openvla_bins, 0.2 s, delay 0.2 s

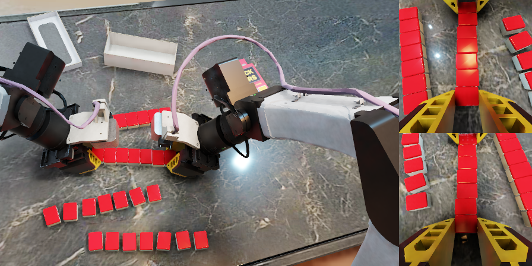R -49 44 745, -72 37 59, -6 -88 47, 28. L -189 37 723, 47 39 79, 5 88 -47, 28. Camera 693, 16 -46 -87

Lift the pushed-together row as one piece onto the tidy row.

126 112 115 131 113 112 47 137 114 114 135 127 114 48
